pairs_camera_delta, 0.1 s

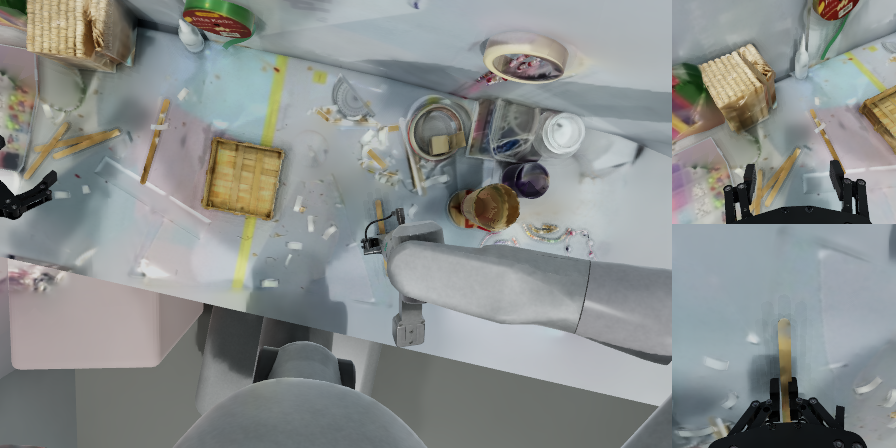R 83 25 826, -6 -7 100, -99 16 -5, 8. L -409 -78 641, 41 -71 58, 82 56 12, 71. Camera 848, 6 7 -100

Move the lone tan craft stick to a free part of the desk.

R: position x=-13 y=-10 z=-2 rotation rx=+0.0 ry=+0.0 rz=+0.5 grip=-2
